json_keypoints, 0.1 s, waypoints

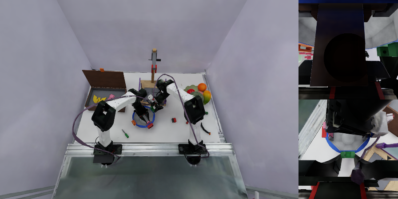R 278 -25 116, -43 62 -66, 84 55 -2, 44. L 182 25 116, -39 -37 -84, 57 -81 10, 19. Camera -132 25 973, 50 -2 -87, -1 -100 2
{"right": {"points": [329.5, -99.6, 194.4, 251.6, -42.5, 116.2, 305.2, -7.4, 114.8]}, "left": {"points": [227.8, 69.7, 217.3, 192.8, 8.8, 118.1, 170.4, 40.7, 114.2]}}

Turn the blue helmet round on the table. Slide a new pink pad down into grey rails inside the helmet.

{"right": {"points": [329.0, -99.3, 195.0, 269.6, -29.9, 116.4, 286.3, -18.8, 116.2]}, "left": {"points": [227.9, 67.4, 209.4, 190.2, 19.7, 105.4, 178.9, 36.1, 103.9]}}
